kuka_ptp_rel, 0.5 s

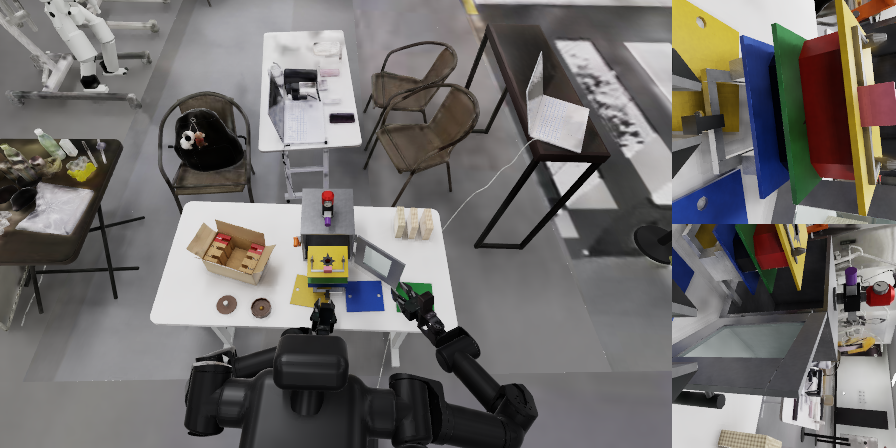R joints 7 -68 28 -106 -54 -14 5, 453 -270 140, 80 54 -26, 56 -83 -1, 34. L joints -20 24 -70 -108 45 15 74, 406 -2 67, 90 3 -44, -2 -100 -9, 34. Camera -106 -48 1380, 56 2 -83, 6 -100 2

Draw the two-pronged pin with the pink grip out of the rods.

R: PTP_REL {A1 -0.28, A2 0.99, A3 0.89, A4 -12.85, A5 0.60, A6 8.75, A7 -15.95}
R: GRIP(39.7)
L: PTP_REL {A1 0.46, A2 5.77, A3 -0.85, A4 -4.58, A5 -5.71, A6 2.74, A7 -3.73}
L: GRIP(34.5)
